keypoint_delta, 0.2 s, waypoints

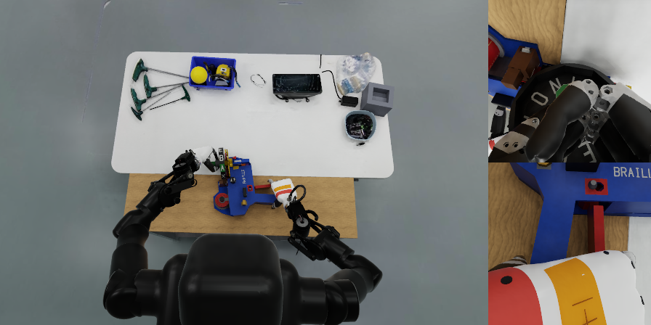R 115 1281 261, -51 86 1, -11 -8 99, 92, tips -41 99 188, -34 205 194, -46 125 145, -65 132 133, -87 137 128. L -101 1235 376, 66 75 -12, -10 24 96, 29, tips 36 105 196, 39 170 208, 41 119 149, 61 124 139, 84 127 136. Camera 1306, 0 96 29, 100 0 0

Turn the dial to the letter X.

R500500500500500496500499505t500501500i500500500l500500500 L500500500497506524502494477t499493500i499507500m500500500
